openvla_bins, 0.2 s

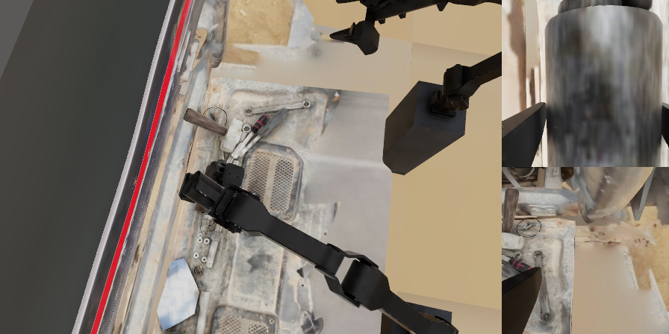R 188 -320 832, -75 2 66, 20 -94 26, 86. L -90 58 975, -27 -18 95, 90 31 32, 72. Camera 1036, 0 -27 -96

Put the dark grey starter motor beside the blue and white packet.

128 128 128 128 128 128 255 128 128 128 128 127 128 148
